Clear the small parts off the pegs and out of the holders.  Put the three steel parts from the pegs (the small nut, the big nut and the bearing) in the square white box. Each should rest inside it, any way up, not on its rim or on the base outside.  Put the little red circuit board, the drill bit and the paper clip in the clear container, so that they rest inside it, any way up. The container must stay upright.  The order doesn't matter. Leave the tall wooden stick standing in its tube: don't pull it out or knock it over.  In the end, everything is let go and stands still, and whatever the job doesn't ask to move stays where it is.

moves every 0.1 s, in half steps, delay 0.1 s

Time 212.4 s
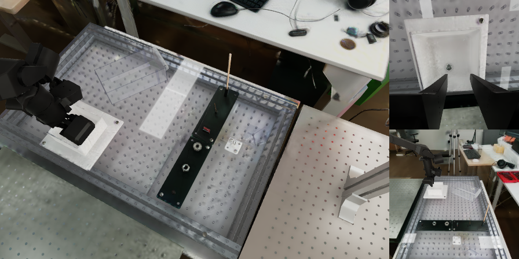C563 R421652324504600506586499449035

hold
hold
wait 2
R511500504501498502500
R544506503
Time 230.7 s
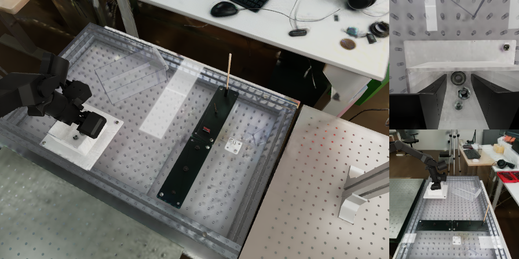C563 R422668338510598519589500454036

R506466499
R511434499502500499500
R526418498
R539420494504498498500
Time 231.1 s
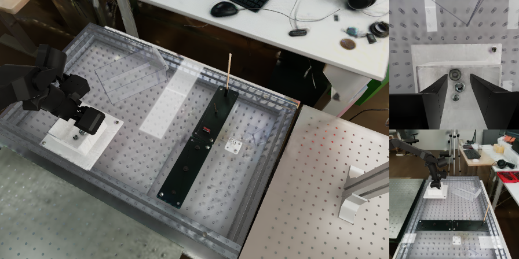C563 R424659338510598519589500454035

R530454497
R508486498
R496502500
hold
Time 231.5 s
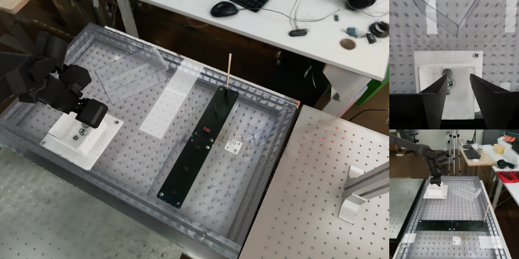C563 R428651337511597521589500455035

hold
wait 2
R515502504
R560504517503500501500
R622508529509502500500
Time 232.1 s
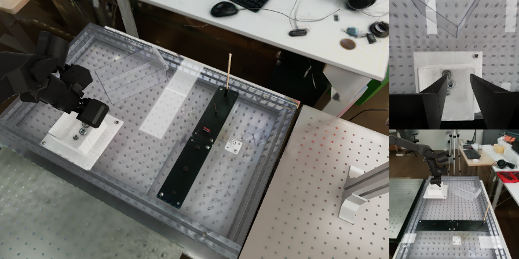C563 R431652338511597521589500455035

R680508529515500499500
R719512514518500496500
R742512489518500491500
R739512464518500487500
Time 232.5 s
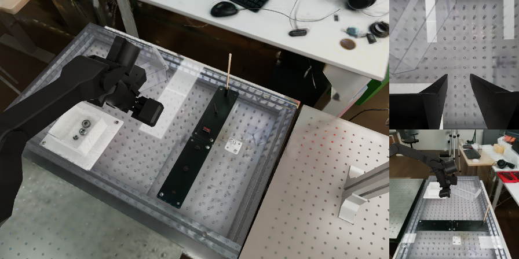C563 R468654341512595530589504454035

R718512445515500486500
R670510442511500486500
R603506460508498489500
R539504485504498494500
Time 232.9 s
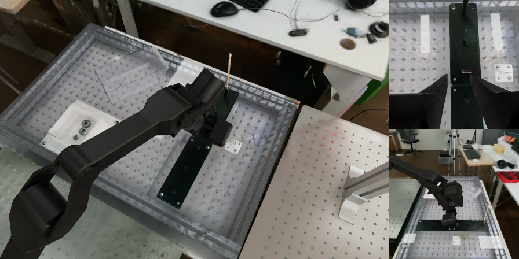C563 R507657331520590539589500454035

R504502500
hold
hold
hold
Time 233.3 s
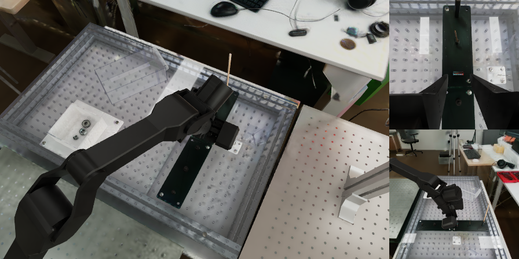C563 R509657330521589540589500455035

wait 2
R502510504
R501522506
R501528506
R503528505
R504522503
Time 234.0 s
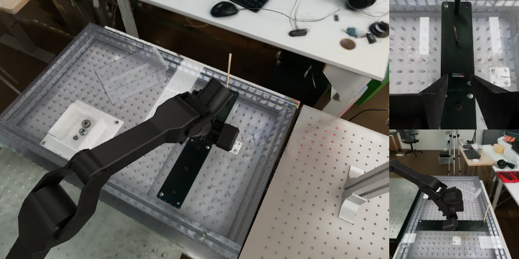C563 R510661331521589540589500455035

R502516504
R500508504500500500495
R501504502500500500495
R500502500500500500478
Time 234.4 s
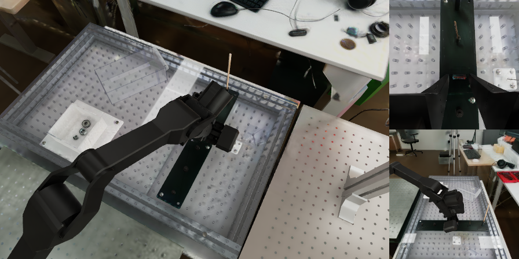C563 R510664332521589540589500455029

R500500500500500500482
R500502500498500501491
R500500500500500500494
R500502500500500500494
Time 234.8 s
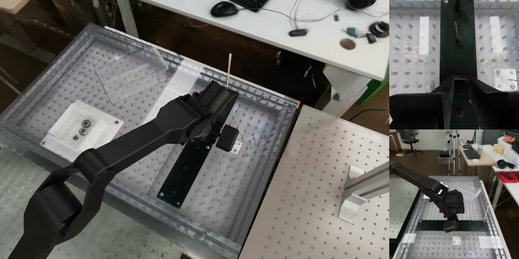C563 R510664332521589540589500455016

R500504500501502502494
R500496500500500500504
R499488498
R499476498
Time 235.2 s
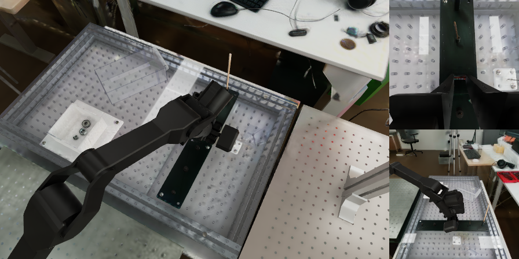C563 R510664332521589540589500455016

R500466500
R489446505
R481428512502500499500
R458426528
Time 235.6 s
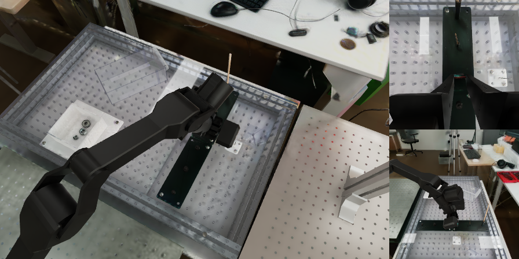C563 R509656332521589540589499455016

R437438540504502500500
R454468529
R485488510
R504500496
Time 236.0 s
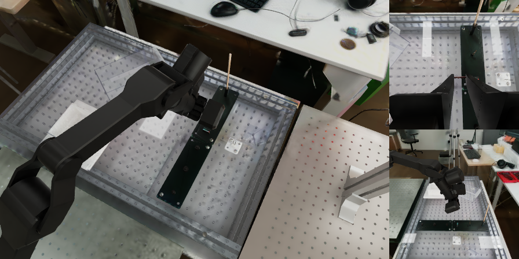C563 R500645339521588542589500455016

hold
R496502502
hold
hold
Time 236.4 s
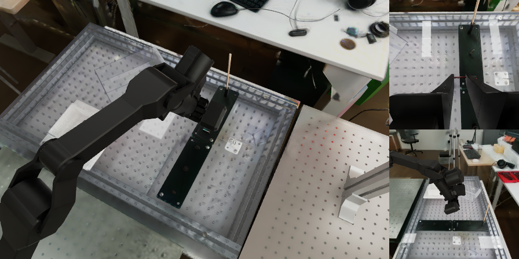C563 R501645338522588542589500454016

hold
R488498512
R452504548501500497500
R405508592504500494500
R357510622508498494500
R329510627511500495500
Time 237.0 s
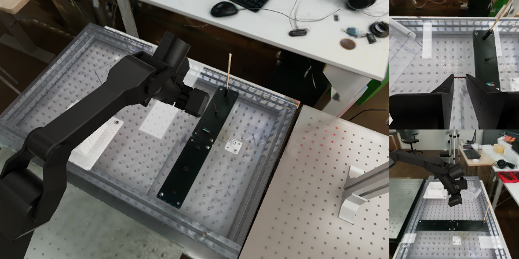C563 R488646350524587544589498455016

R314508619513500494500
R317506600513502496500
R346502572513500498500
R403500539509500500500
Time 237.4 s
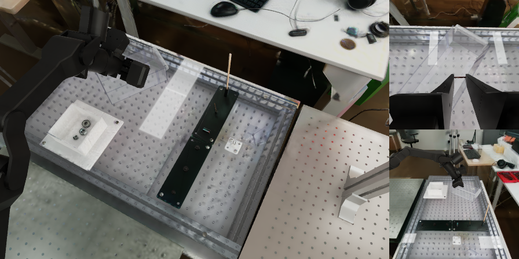C563 R451647373527582551590499455016

R462500514
R496504500
hold
hold
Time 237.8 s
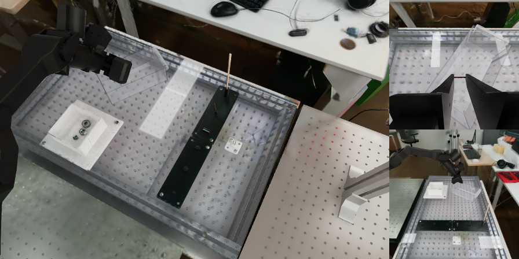C563 R443647376527580553589500455016

hold
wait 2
R500514500
R499524498498500501500
R501524497
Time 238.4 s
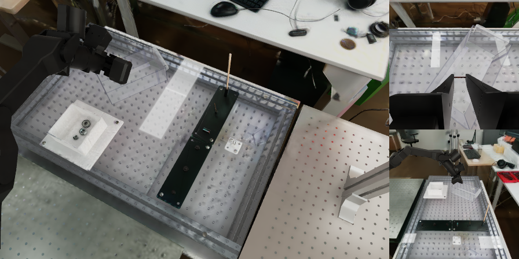C563 R443648376527580553589500455016

R502526499496502502500
R502530499
R502524499
R502528499498500501500
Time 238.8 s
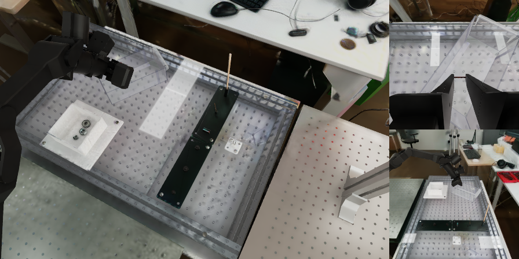C563 R443654376527581552589500455016

R501528502498500501500
R498528501
R500518500
R502510499498500501500
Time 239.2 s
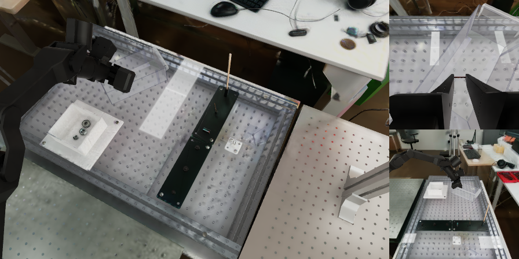C563 R443658376527582551589499455016

R500506500
hold
R502504499498500501515
R500502500500500500515
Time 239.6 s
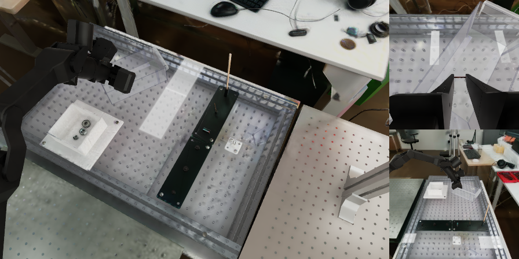C563 R443659376527582551589499455018

R500498500500500500510
R501500497
R505470497
R512446492
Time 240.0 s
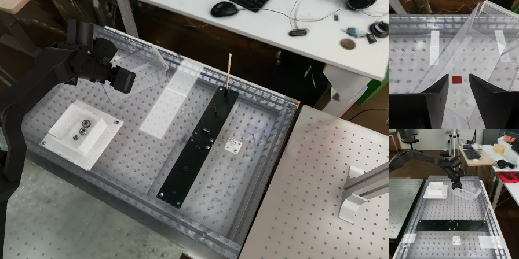C563 R443659376527582550589499455031

R524432486502498499500
R535434480
R525464488
R509490496
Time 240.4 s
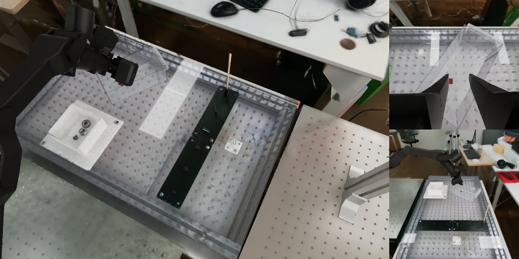C563 R449646373527581552589500454031

hold
R497506499
hold
hold
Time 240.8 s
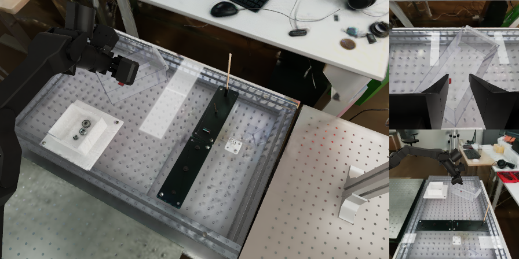C563 R449646373526582551589500455031

hold
hold
R521502496
R573510486503500501500
R641516466506502499500
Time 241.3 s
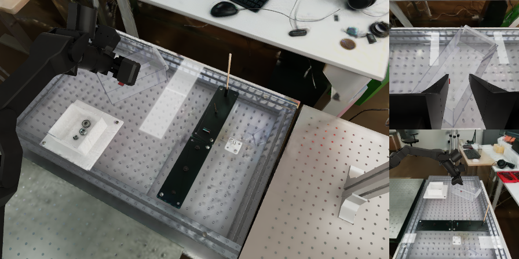C563 R449646373526582551589499455031

R692524441508502498500
R714520414511500495500
R711518395512498492500
R689516386513498489500
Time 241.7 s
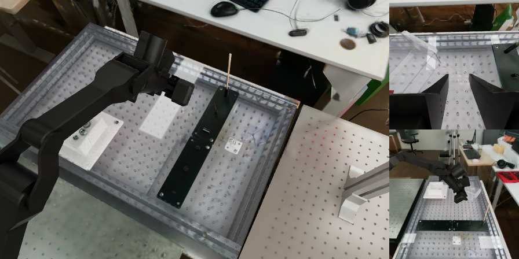C563 R489650359528578556589501454031

R646508398511500490500
R584506431505500493500
R533500472
hold
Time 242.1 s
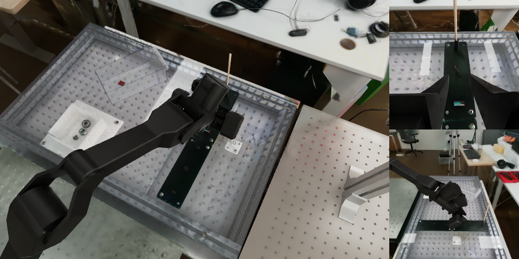C563 R515652341532573561589499454031

R497500504
hold
hold
hold
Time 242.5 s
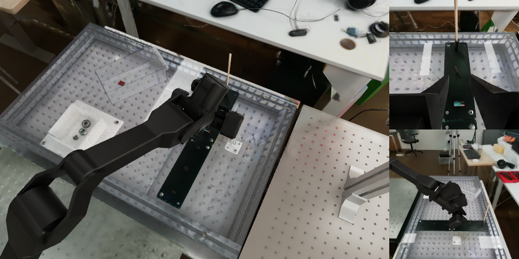C563 R515652341532573561589499454031

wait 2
R504506507
R508516512
R508516516
R508518516
R507514519
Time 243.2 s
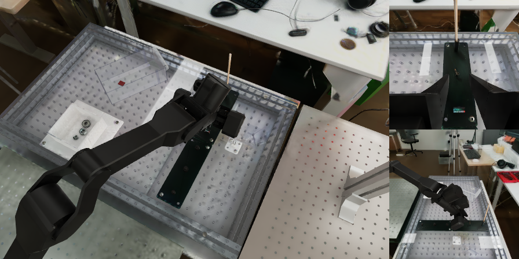C563 R516655343532572561589499455031

R509516518
R508512512
R503510510
R504506504502500499494
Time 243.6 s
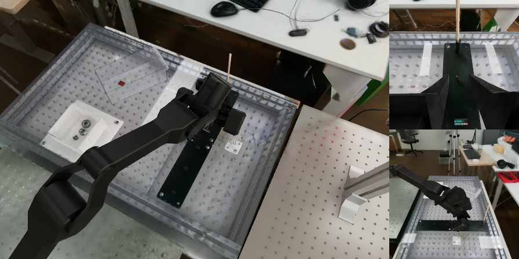C563 R517658347532573561589499455031

R502504504502500499494
R501502502500500500474
R500500500500500500476
R500500500500500500489
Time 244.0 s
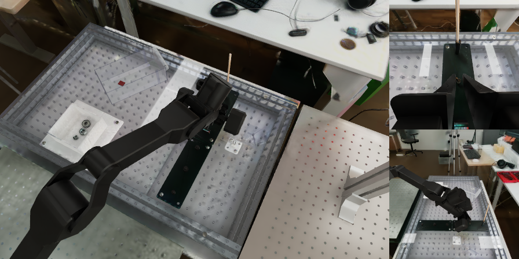C563 R518659347532572562589499455011

hold
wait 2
R499494498
R500486500
R500476500
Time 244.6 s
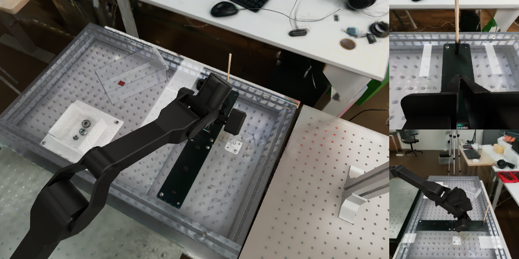C563 R518658347532572561589499455001

R497468499
R487440504
R478418509
R452416524
